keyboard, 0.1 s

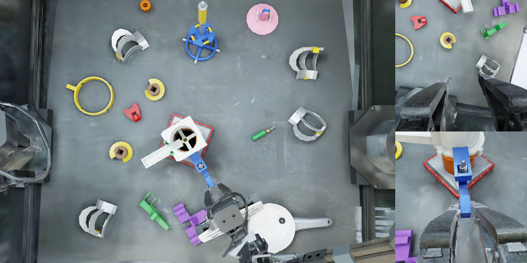R 32 653 -84, -40 57 72, 87 0 49, 13. L -275 475 -24, 45 89 -8, 30 -23 -93, 35. Camera 721, 0 100 6, 100 0 0

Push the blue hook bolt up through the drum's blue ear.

R> a1 r1 s1 x13
